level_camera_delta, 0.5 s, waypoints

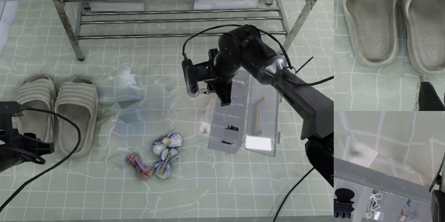R 117 661 401, -8 98 16, -19 -18 97, 2. L -288 594 226, -1 86 50, 100 -1 2, 20. Camera 761, 0 89 45, 100 0 0

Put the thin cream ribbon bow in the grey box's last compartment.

R585499541499541504498 L500500500500500500499
